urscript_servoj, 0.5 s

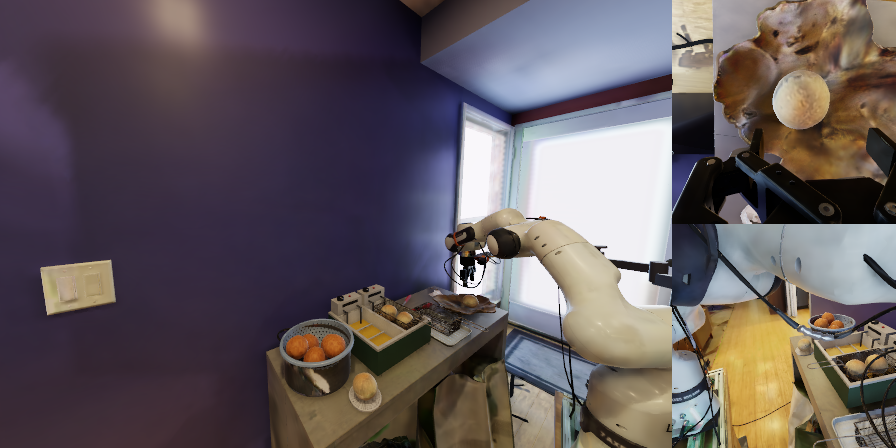R joints -44 51 -13 -63 3 117 -47, 449 -635 148, -8 -11 -99, 10 99 -12, 87. Camera 135 714 637, 70 -70 -12, -71 -71 -1
servoj([-0.7761, 0.8887, -0.2327, -1.1068, 0.0594, 2.0347, -0.8246])
rq_move(2)

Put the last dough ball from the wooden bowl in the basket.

servoj([-0.7996, 1.0209, -0.2227, -1.1022, 0.0727, 2.1656, -0.8280])
rq_move(1)
